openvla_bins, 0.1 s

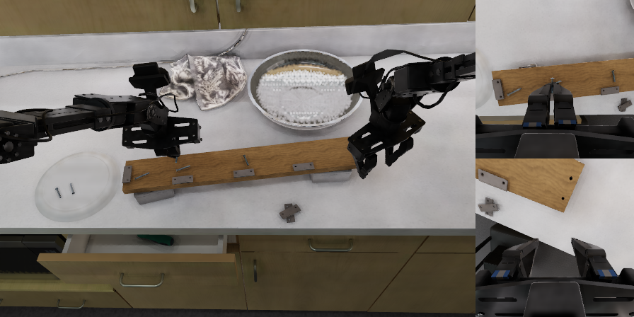R 282 17 736, 5 62 79, 88 -40 25, 62. L -136 -12 784, 13 29 95, 99 -7 -11, 3. Camera 715, -6 -61 -79

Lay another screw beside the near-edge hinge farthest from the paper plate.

128 128 128 128 128 128 247 140 127 128 129 133 132 0
